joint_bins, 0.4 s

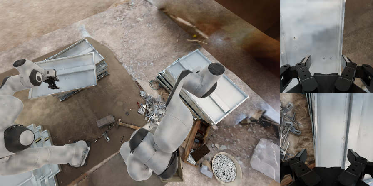R joints -42 7 3 -94 -5 118 -119, 509 -718 456, 18 -24 -96, 57 -77 29, 85. L joints 1 2 17 -113 0 118 47, 548 460 321, 4 3 -100, -96 -27 -5, 64. Camera 161 -304 1171, 36 2 -93, 4 -100 0

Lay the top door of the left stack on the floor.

128 128 128 128 128 128 128 254 142 203 124 235 109 93 137 255
